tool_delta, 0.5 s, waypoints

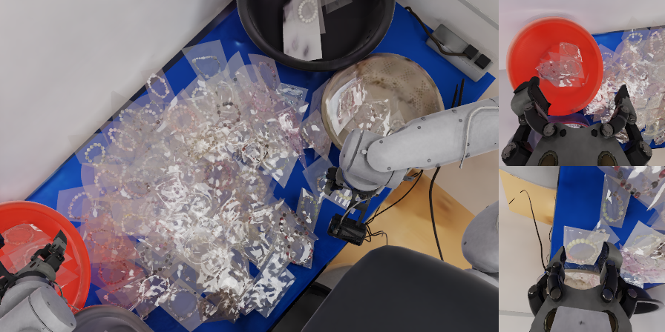R 205 1050 198, 0 100 -4, -94 1 34, 64. L -393 933 50, -38 81 44, 76 0 66, 121. Camera 1128, 0 97 23, 100 0 0

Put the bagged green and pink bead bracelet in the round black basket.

R445581436493512552480
